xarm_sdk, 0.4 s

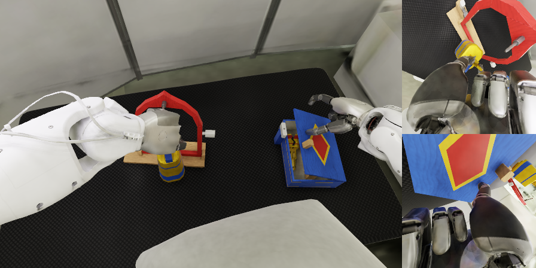R 489 -379 122, 25 43 -87, -87 50 0, 92, tips -58 -43 201, -57 -149 201, -20 -77 99, -1 -80 93, 17 -86 82. L 470 67 222, 50 0 -87, 0 -100 0, 16, tips -43 84 194, -42 109 194, -21 76 101, -1 78 95, 16 83 83. Camera 176 45 780, 46 -11 -88, -23 -97 0
right.set_servo_cartesian([488.7, -379.2, 121.8, -180.0, 29.8, -119.7])
right.set_gripper_position(812)
right.move_thumb(-58.2, -42.9, 200.9)
right.move_index(-56.8, -149.1, 201.4)
right.move_middle(-19.9, -76.7, 99.2)
right.move_ring(-0.7, -79.9, 92.8)
right.move_little(16.9, -86.4, 81.7)
left.set_servo_cartesian([470.0, 67.2, 222.0, -180.0, -30.0, -0.2])
left.set_gripper_position(140)
left.move_thumb(-42.8, 84.3, 193.8)
left.move_index(-41.7, 108.7, 194.4)
left.move_middle(-21.2, 75.5, 101.0)
left.move_ring(-0.8, 77.5, 94.9)
left.move_little(16.4, 83.3, 83.3)

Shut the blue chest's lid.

right.set_servo_cartesian([493.1, -364.5, 79.0, -179.9, 30.0, -119.8])
right.set_gripper_position(838)
right.move_thumb(-58.1, -43.3, 201.0)
right.move_index(-56.5, -148.5, 201.5)
left.set_servo_cartesian([506.9, 69.6, 240.9, -180.0, -31.6, -16.7])
left.set_gripper_position(0)
left.move_index(-41.7, 108.6, 194.3)
